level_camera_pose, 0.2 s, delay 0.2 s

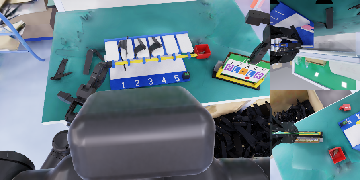R 511 625 503, -3 100 -8, 35 9 93, 4. L -135 633 475, 37 0 93, 0 -100 0, 35. Camera 775, 0 87 50, 100 0 0
R628656376497600492535509593004 L466658369537500593500400500035

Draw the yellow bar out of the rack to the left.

R628658376497600491535509593000 L466658369537500593500400500036
